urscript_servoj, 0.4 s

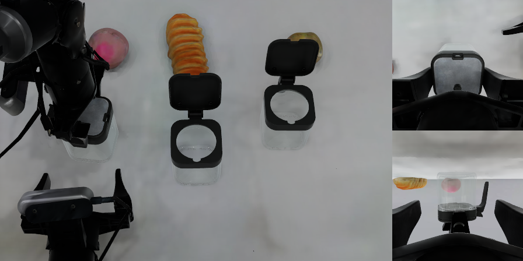R joints 74 162 -115 92 -67 -51, 325 174 54, 96 5 -26, -5 100 1, 98. L joints -19 130 -98 3 63 -102, 418 175 81, 0 -1 -100, -99 13 0, 75. Camera 3 6 749, 51 0 -86, 0 -100 0
servoj([1.2911, 2.8346, -2.0072, 1.6095, -1.1687, -0.8864]) # right
rq_move(3) # right
servoj([-0.3274, 2.2745, -1.7041, 0.0548, 1.0972, -1.7854]) # left
rq_move(61) # left

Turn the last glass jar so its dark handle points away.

servoj([1.2852, 2.8226, -1.9797, 1.5982, -1.1622, -0.8689]) # right
rq_move(0) # right
servoj([-0.3315, 2.2815, -1.6864, 0.0679, 1.0704, -1.5995]) # left
rq_move(81) # left
